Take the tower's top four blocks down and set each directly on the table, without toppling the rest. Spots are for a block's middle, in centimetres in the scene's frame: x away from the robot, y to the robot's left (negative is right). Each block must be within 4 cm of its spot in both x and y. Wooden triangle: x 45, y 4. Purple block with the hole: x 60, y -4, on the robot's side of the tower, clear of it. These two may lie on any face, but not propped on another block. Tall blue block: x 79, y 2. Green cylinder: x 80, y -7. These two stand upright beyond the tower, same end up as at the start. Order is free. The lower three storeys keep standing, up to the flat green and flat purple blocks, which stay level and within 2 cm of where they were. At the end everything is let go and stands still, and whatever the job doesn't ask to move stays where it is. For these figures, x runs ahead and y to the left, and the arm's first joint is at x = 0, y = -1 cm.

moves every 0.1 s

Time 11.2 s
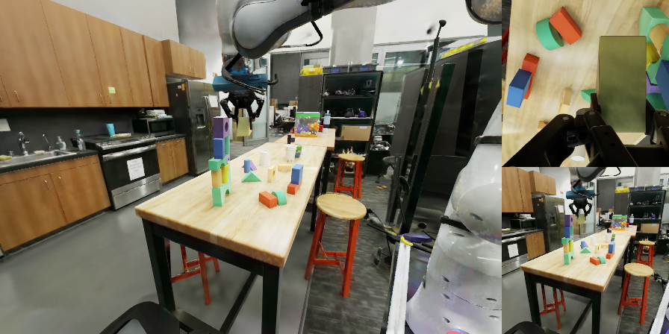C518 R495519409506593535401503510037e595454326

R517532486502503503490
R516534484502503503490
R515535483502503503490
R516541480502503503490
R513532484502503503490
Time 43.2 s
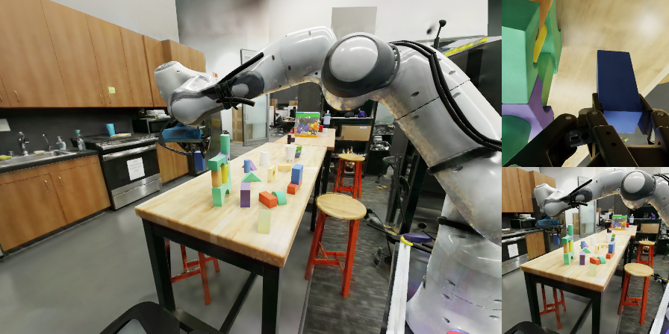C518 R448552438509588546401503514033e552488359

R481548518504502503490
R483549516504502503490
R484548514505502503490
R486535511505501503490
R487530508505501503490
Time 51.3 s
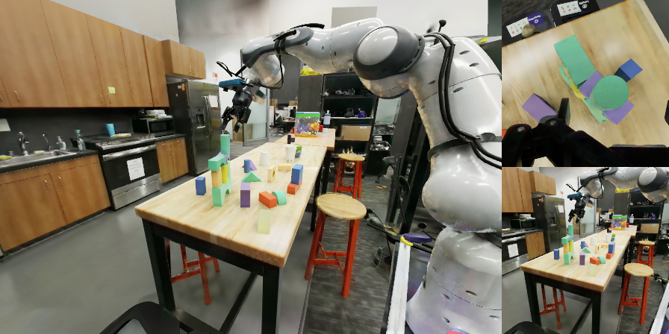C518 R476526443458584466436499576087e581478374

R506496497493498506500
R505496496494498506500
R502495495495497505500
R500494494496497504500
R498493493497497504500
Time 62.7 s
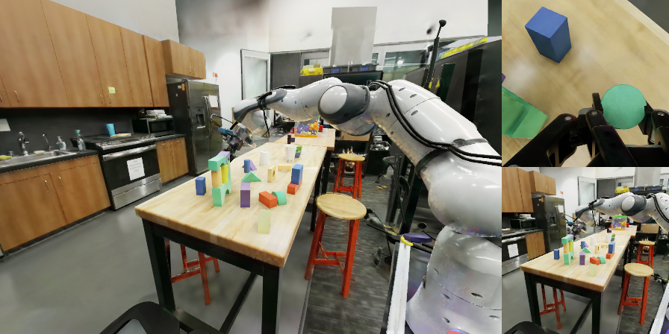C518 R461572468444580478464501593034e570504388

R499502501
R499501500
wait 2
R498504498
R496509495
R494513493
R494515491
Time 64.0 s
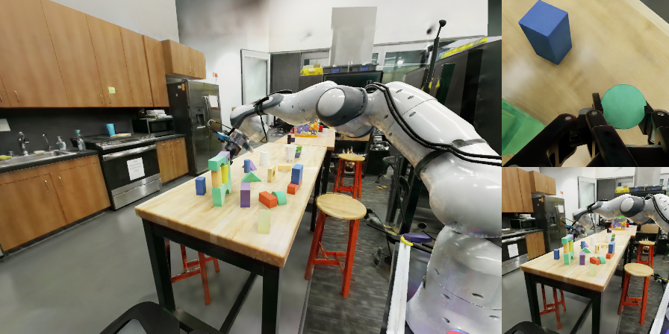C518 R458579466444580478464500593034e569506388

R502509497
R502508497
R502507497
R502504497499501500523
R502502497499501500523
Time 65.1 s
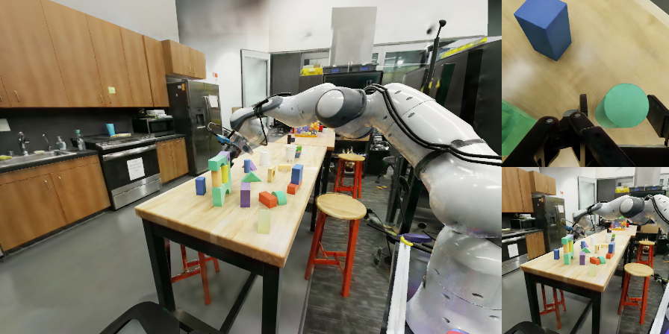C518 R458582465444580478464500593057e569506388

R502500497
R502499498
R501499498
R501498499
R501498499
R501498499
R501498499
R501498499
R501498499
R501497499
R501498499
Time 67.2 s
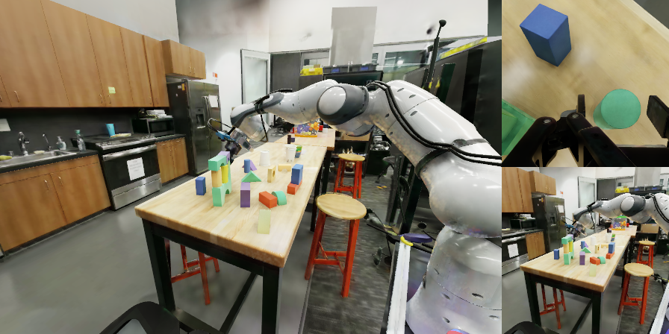C518 R458575466443579479464499593065e569504387

R509426505499500499527
R511427508498501498517
R508452506498501498507
R505476504497502498500
R501495502497502498500
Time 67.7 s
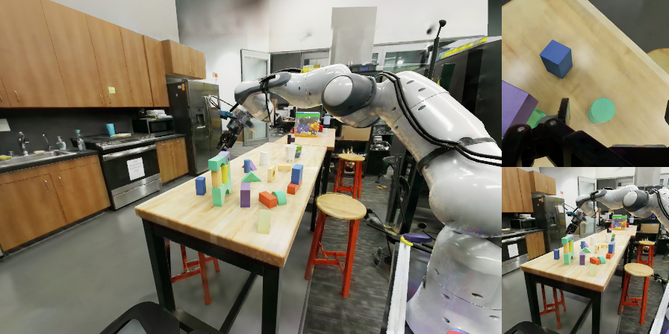C518 R461553468443580479463498593087e571498385

R500503501497501498500
R499503501
R498503502
R498502503
R498502503
R498502503
R498502503
R498502503
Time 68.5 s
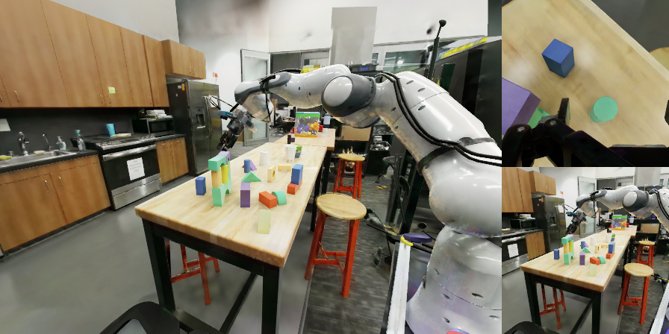C518 R461554467444580478463499593087e571499385

R498502503
R497501504
R497498505
R498496505
R500495504
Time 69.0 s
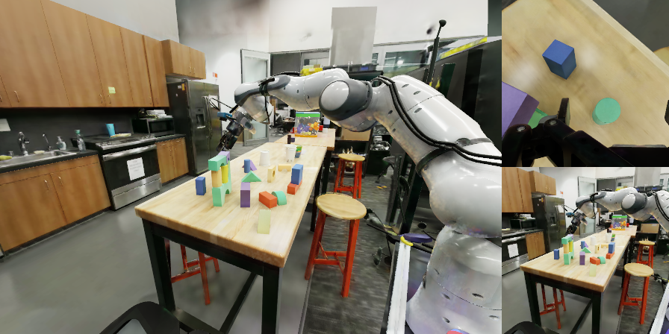C518 R460555467444579476463502593087e570501386

R500495504
R501495503
R501495503
R501496503
R501496503
R501496503
R501496503
R501496503
R500497502
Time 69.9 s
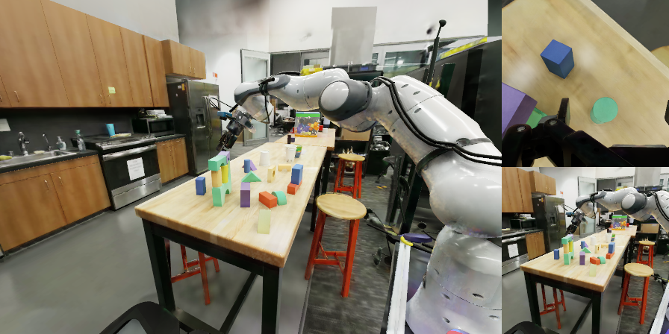C518 R460554468444580477464501593087e570501386

R500498501
hold
hold
hold
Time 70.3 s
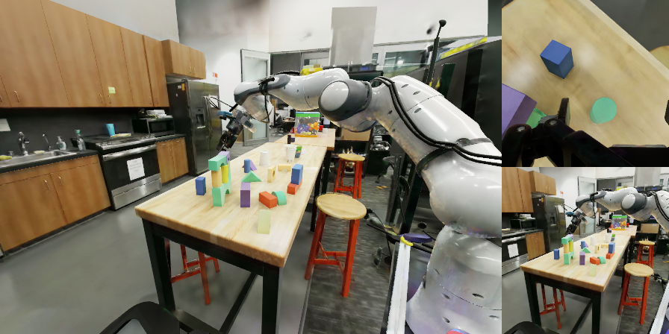C518 R460554468444580478464501593087e570501386

done
